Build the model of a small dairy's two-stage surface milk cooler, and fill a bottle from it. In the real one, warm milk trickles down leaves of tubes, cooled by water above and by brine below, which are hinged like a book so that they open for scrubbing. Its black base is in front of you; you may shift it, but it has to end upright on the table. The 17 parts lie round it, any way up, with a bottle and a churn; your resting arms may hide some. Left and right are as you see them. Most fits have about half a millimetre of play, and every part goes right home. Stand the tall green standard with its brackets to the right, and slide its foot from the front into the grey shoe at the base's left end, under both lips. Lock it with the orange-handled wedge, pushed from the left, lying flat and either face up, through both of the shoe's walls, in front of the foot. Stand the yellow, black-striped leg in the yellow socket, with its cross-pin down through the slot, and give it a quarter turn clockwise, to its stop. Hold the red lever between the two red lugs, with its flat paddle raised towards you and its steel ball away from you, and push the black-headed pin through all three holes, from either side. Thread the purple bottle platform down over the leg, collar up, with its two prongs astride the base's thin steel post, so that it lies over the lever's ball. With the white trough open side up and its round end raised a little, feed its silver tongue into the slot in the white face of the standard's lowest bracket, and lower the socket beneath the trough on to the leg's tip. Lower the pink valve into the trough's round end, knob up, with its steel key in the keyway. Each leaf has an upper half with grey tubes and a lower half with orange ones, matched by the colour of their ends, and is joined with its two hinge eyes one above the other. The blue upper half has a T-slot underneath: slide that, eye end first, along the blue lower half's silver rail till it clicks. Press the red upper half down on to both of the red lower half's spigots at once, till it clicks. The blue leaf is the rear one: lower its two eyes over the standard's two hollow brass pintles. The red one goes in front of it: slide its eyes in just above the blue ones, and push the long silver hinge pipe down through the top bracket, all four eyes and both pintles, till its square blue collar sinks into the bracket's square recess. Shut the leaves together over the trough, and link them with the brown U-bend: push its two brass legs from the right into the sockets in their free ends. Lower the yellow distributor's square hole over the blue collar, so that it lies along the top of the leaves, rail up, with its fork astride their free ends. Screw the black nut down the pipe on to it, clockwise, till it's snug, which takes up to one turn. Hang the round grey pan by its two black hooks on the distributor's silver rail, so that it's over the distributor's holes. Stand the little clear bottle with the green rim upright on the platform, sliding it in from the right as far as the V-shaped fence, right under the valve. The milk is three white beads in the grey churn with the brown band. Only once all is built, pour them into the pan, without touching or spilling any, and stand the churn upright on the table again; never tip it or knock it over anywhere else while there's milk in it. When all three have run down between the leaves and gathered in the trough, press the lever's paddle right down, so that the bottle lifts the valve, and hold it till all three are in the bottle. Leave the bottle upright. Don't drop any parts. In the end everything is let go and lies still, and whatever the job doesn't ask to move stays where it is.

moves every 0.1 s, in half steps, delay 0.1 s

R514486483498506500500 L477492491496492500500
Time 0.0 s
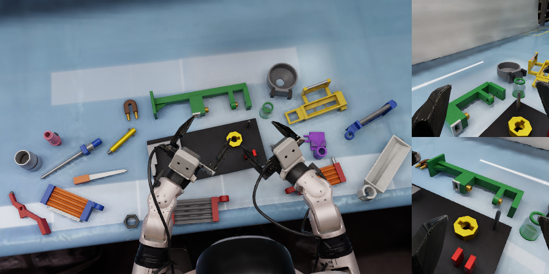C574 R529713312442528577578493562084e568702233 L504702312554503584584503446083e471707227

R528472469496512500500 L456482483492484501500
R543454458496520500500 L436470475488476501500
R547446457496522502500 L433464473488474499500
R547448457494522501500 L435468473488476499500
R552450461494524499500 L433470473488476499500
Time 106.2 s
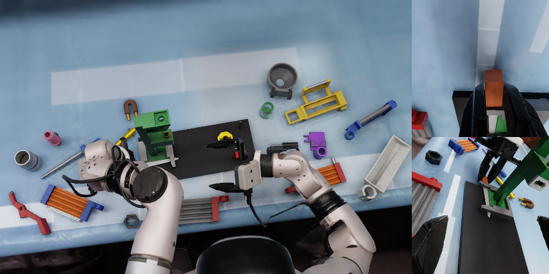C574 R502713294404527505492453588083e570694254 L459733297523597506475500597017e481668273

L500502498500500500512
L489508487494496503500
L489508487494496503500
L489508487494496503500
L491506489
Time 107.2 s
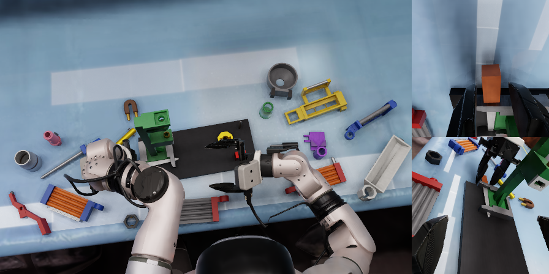C574 R502713294404527505492453588083e570694254 L460733298523597506476499597030e481667273

L494480499
L490460499
L488448499500500500500
L486450496
L490468495
L496486498
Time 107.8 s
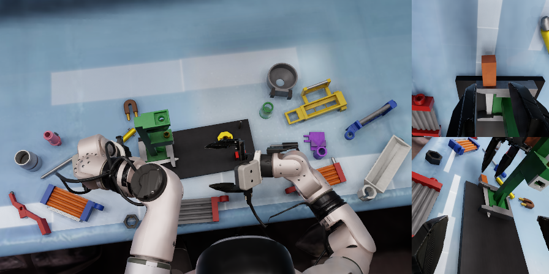C574 R502713294404527505492453588083e570694254 L457725297523597506476500597030e481662274

L500496500
L500496502
L502496502
L500496504
L500496504
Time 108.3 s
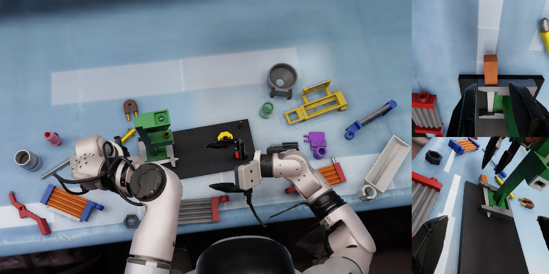C574 R502713294404527505492453588083e570694254 L457724297523597506476500597030e480662274

L502498502
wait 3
L474496513505498511500
L447492524512494519500
L426486530519492528500
L418482529521490530500
L433484525517492526500
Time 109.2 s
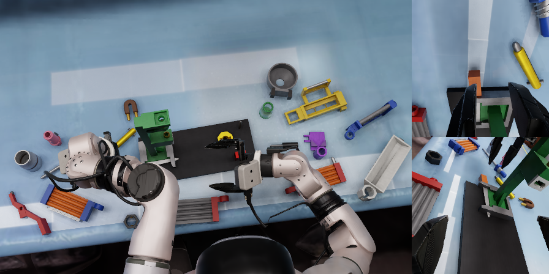C574 R502713294404527505492453588083e570694254 L448722301511598513474490596030e479662274

L433478527517492524500
L428474528519494526500
L433476525519494526500
L435472523519496528500
L431464525519496530500
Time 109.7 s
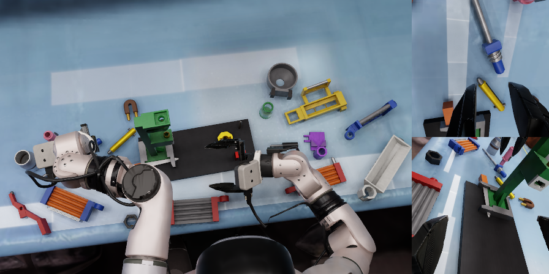C574 R502713294404527505492453588083e570694254 L434717306492596526474472592030e476664274

L437466521517496526500
L431458523519498530500
L425450526522498535500
L419438527524500541500
L421430528523502543500
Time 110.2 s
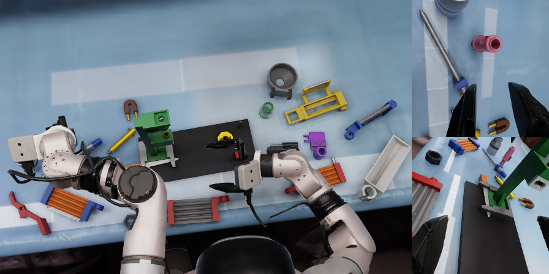C574 R502713294404527505492453588083e570694254 L420708311470587539481454587030e473665273

L427426528522504543507
L432422529521506545507
L441420528519508544507
L445418526519510544500
L453418525517512544505
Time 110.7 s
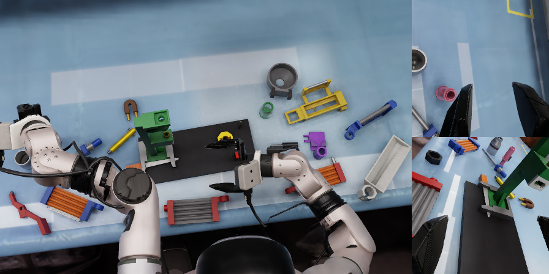C574 R502713294404527505492453588083e570694254 L405693317447567553502439579039e469667272

L461418526515514544500
L471420527515516544505
L477420528514516542500
L487422529512518542505
L493424529510520541500
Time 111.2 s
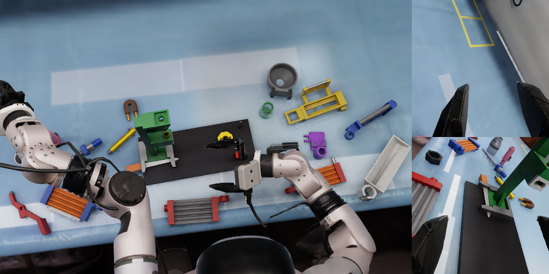C574 R502713294404527505492453588083e570694254 L399676323437542566532437571046e465669271

L501432528508522541505
L507436529508522541500
L515442530506524541505
L519446528504526541500
L525454529500526538500
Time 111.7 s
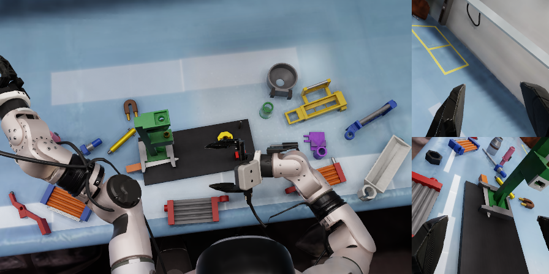C574 R502713294404527505492453588083e570694254 L401663331442520579562448559054e461671270

L529462527498528536500
L535472528496528536505
L537478526496528536505
L542488525494528534506
L540492522492528533500
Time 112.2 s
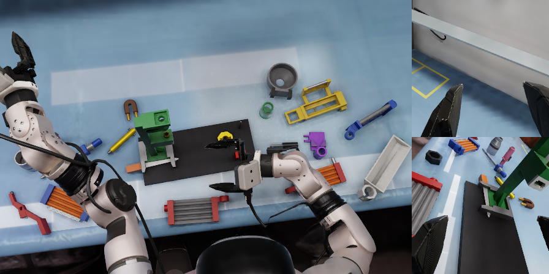C574 R502713294404527505492453588083e570694254 L410658338459509591586470542060e458672268

L542502519489530531500
L544510517489530529500
L545522515487530527506
L545526513485530527506
L542532507483530524506
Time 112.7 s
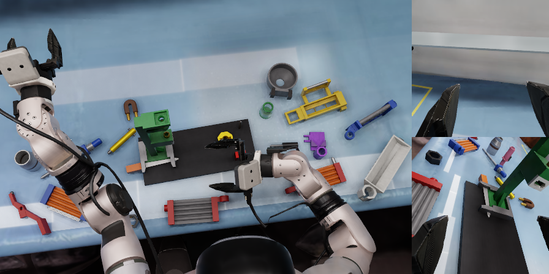C574 R502713294404527505492453588083e570694254 L423662344481513597598494520066e456674266

L542538505481532522500
L540546498482530520505
L539550496480530520500
L535556490478530518505
L532556485478530518500
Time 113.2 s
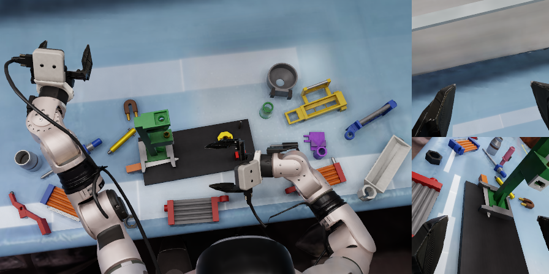C574 R502713294404527505492453588083e570694254 L434674345504529596599511492075e454676264

L515536488487518511500
L514534485487516509500
L514544479483518508500
L508536481487514507500
L508538479485516506506
